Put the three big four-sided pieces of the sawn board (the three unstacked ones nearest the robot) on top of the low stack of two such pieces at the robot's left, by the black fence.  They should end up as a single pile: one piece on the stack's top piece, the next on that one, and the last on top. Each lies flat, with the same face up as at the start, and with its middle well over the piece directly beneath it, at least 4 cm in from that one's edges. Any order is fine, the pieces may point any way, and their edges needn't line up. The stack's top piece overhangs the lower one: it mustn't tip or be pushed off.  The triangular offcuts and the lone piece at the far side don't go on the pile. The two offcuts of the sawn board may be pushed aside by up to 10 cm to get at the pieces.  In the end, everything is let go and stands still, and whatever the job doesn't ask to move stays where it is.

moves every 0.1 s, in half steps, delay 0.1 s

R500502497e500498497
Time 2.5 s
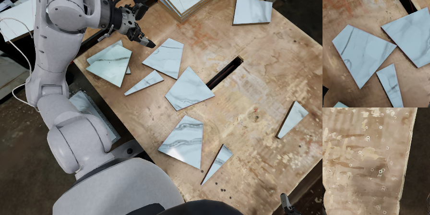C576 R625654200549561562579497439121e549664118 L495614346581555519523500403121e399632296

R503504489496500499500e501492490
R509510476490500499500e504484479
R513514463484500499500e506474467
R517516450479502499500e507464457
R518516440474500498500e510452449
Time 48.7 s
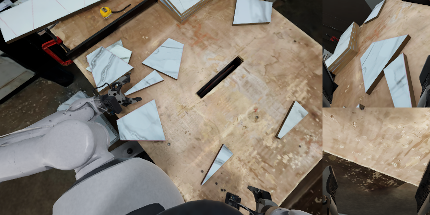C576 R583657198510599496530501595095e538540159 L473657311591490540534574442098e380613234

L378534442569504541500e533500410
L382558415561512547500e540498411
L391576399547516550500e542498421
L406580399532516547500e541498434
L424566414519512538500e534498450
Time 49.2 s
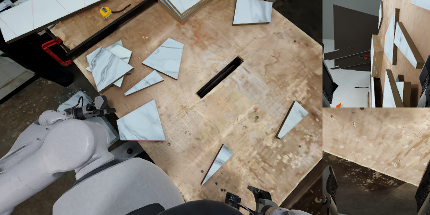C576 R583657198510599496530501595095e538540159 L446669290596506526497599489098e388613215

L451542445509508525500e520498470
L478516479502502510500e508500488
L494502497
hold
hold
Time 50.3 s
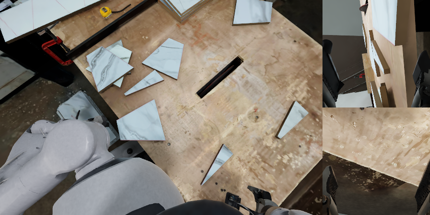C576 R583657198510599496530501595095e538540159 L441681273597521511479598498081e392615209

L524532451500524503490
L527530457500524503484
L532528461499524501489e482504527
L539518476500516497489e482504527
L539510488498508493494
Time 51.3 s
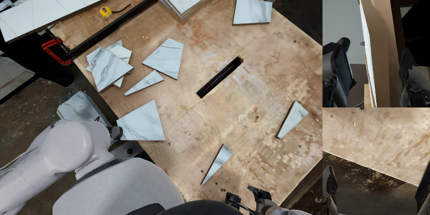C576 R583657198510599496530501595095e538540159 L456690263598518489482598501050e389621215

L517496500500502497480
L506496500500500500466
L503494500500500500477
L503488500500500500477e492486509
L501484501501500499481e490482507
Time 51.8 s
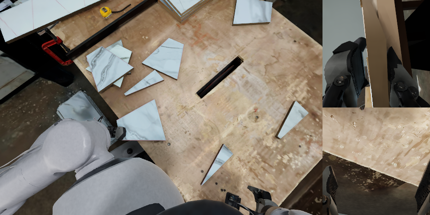C576 R583657198510599496530501595095e538540159 L459689263598517488483599501019e388621217

L501468499501502499481
L501454499501502499482
L506436506501500499490
L510426512
L522422529500496494490e508474483
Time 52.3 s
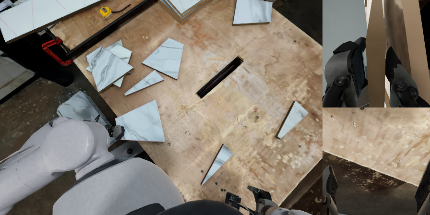C576 R583657198510599496530501595095e538540159 L459679264598516488484599501018e387613216

L529422542500492492490e509492481
L535420550503490489490
L535422550503492489490
L522452529503496494490
L509482508e506508494
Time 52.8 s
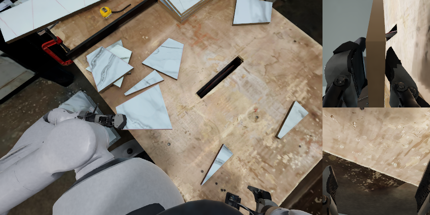C576 R583657198510599496530501595095e538540159 L466662274599510495490600499018e388609214

L503496500e505512491
L504494501
L504496501
L503496500
L503496500
L503496500
L503496500
L503496500
L503496500
L503496500
hold
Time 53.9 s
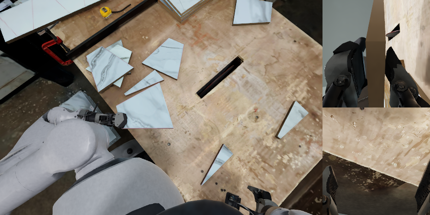C576 R583657198510599496530501595095e538540159 L466661274599510495490600500018e389610213

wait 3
L500502506e497502503
L503504514501494499490e499504501
L505508527501486499490e500504500
L507512537500478500490e501504499
L505514549500472500490e503506497
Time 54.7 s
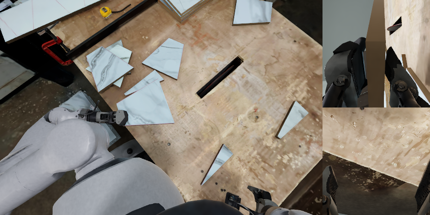C576 R583657198510599496530501595095e538540159 L467661279600509502491600500018e389611214

L504514556501468499490e501508499
L500516564503464497490e501510499
L496518568501460496490e501512499
L488518571500458497490e503512497
L481518570501456499490e504512496
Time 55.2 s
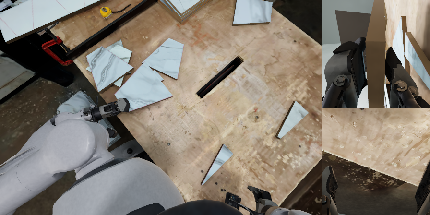C576 R583657198510599496530501595095e538540159 L467665295594507535493600499018e389612213

L473518569503454497490e504512496
L468516563504454496490e503512497
L460516556501456496490e503512497
L455514551500456497490e504510496
L452512542503458497490e504510496
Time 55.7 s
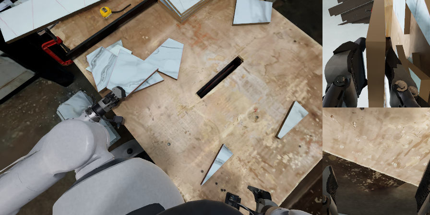C576 R583657198510599496530501595095e538540159 L457669313571504570496600498018e390615212

L453510532503460497490e503510497
L454512525500464497490e503510497
L457510519500468497490e503508497
L464506515503474497490e503508500
L470504508503480497490e501508499
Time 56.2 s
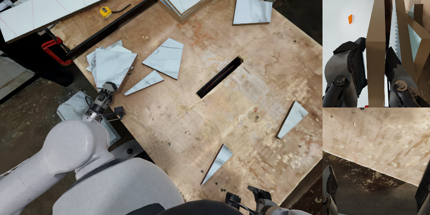C576 R583657198510599496530501595095e538540159 L444671321543502590499600498018e391616211

L477506503501484499490e501504499
L489504500500492500490e501502499
Le500500500
hold
hold
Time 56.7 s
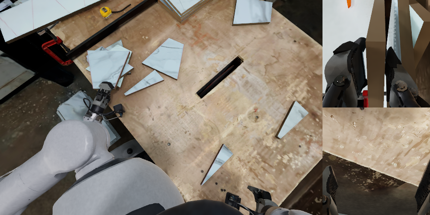C576 R583657198510599496530501595095e538540159 L440672322534501594500600498018e392617210

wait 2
L501508499
L500516497
L499518499e518522484
L501514499e524522478
L496506502500498500514
L497502503499498501512
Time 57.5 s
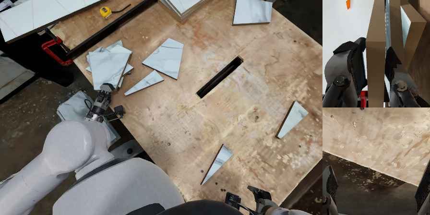C576 R583657198510599496530501595095e538540159 L440675321535501594500600498018e394620208

L499500501497500503532
L499502501496500502524e511500486
L499502499494500503533e512498484
L497502497494498503521
L496504490496500502512
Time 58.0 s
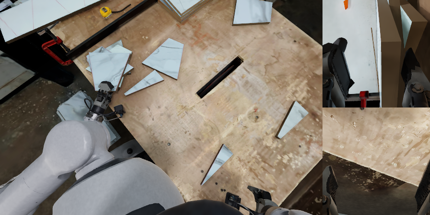C576 R583657198510599496530501595095e538540159 L440675321535504594499600496062e396620206

L495506485
L512508473497508500500
L529508467497518500500
L536508465497522503500
L535508467497522503500e503492494
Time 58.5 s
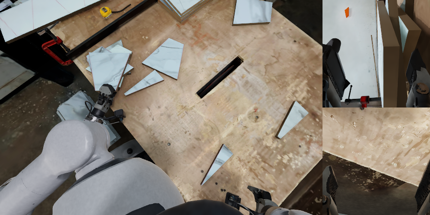C576 R583657198510599496530501595095e538540159 L444674316542504590499600496069e395617206

L536508465497520500500e507496490
L529506472499516501500
L519508480499512501500
L524486478501514499500
L532468472504518496500e507482490
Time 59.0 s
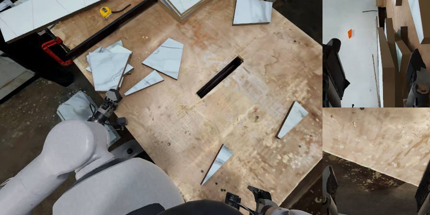C576 R583657198510599496530501595095e538540159 L452674309556504583498600497069e395615205

L524476481501512499500e510488487
L501494496
L497504500
L497506500
L497506500
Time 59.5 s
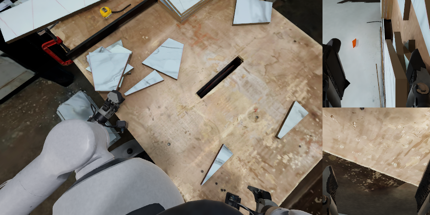C576 R583657198510599496530501595095e538540159 L456669306562501579499600499069e396613204

L497506500
L497506500
L497506500
L497504500
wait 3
L500500506499502499500e493502507
L506496520497506497500e479504525
L518486539497514494500e462508549
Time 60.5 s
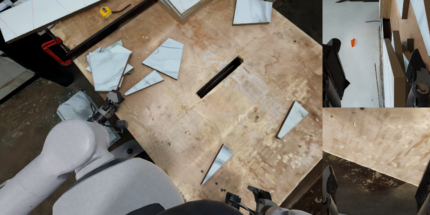C576 R583657198510599496530501595095e538540159 L456670308562503578499600497069e395613206

L534472554494520492500e451510572
L551458565494526489500e444510593
L574442565494532486500e445510610
L593430559493536485500e452510620
L609420545493540485500e463508625
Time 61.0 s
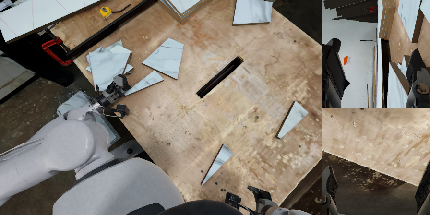C576 R583657198510599496530501595095e538540159 L466662322576502565507599489069e383615226

L615414527493542485500e475506625
L612416510493540485500e486502616
L602424495494536486500e494500602
L582438487494530489500e501500578
L551460487497520494500e503500547
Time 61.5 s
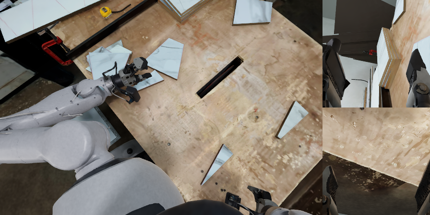C576 R583657198510599496530501595095e538540159 L491644327592496539514596477069e378616253

L521482492500508497500e500500520
L507494496
L504498496
L503498497
L503498497
L503498497
L503500497
hold
L503498503e502500504
L503498517496496499500e502502513
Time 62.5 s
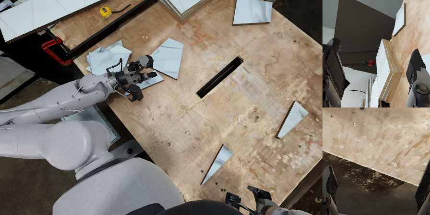C576 R583657198510599496530501595095e538540159 L496640326594494533515596475069e378616258

L504498537491490495500e503506523
L506498552486486492500e505508535
L507500568481482491500e508510546
L509504580479480491500e513510556
L509508592476476491500e519510565
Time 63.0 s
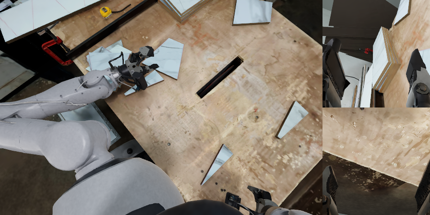C576 R583657198510599496530501595095e538540159 L497640339589494545524591466069e380617266

L512514600472474492500e523510572
L515520603467472494500e527506576
L515526603466472495500e535502580
L517530599463472498500e539496581
L519536593460470501500e544490581
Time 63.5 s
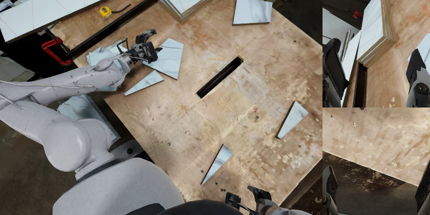C576 R583657198510599496530501595095e538540159 L499646365574506567540577449069e386618284

L522536582459472502500e550482581
L522536570458474507500e553476575
L521532559458474510500e556470572
L522524543458474510500e558464566
L520518528459476511500e558458558
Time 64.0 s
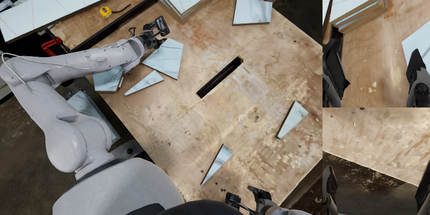C576 R583657198510599496530501595095e538540159 L502656383553539575552555435069e399613302

L520510514462480511500e556454551
L518504501464480512500e556452542
L517494491465482514500e555452535
L517490483468486514500e550454528
L515484478471488511500e544454520
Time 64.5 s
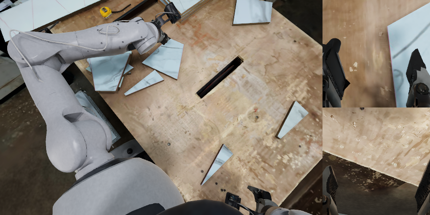C576 R583657198510599496530501595095e538540159 L506659383533569564559537429069e412602313

L512476476475488509500e539454515
L511474477479490508500e533460512
L508480477483494506500e526468508
L505484483489496506500e518478504
L503490491494496503500e511486503
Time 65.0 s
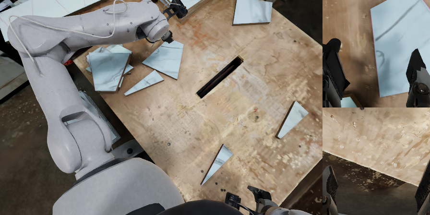C576 R583657198510599496530501595095e538540159 L508655376523584550563526427069e420593317

L503496497e507494501
hold
hold
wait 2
L495508509499486499500
L488516516497470494500
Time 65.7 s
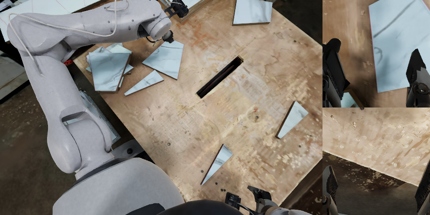C576 R583657198510599496530501595095e538540159 L508655376521584549565525429069e422591317

L482524519494464494505
L483524517494464494505
L485522519497464494506
L485522519497464494500
L485524519497464494505
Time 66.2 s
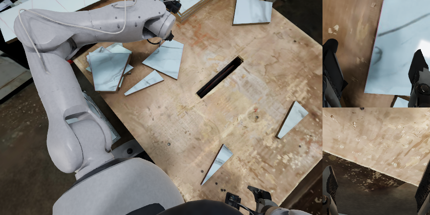C576 R583657198510599496530501595095e538540159 L504660380510585551586518453074e427590319

L485524519497464494500
L485524519494464494505
L485522519494464494500
L484522520497464494500
L485524519497464494500
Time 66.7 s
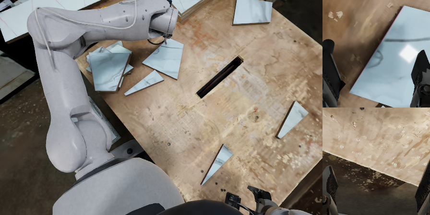C576 R583657198510599496530501595095e538540159 L501666385498587549598511483080e433590320

L479518522497464497505
L477514527498462496505
L478518526498462496506
L478520523497462497500
L479522522497464497500
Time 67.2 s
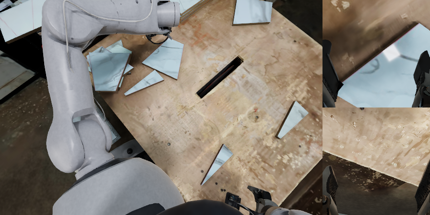C576 R583657198510599496530501595095e538540159 L497671389488590543599505516086e446581320

L479522522498464496500
L481522520498466496505
L483518517497472497505
L486514514499478499500
L489508509500486500500
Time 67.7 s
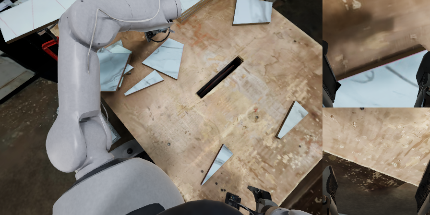C576 R583657198510599496530501595095e538540159 L493676393481592535590502543091e456582320

L492508506500490500500
L493508507499488499500e531496494
L493508507499488499500e537496493
L490506510500488500500
L490508507500488500500
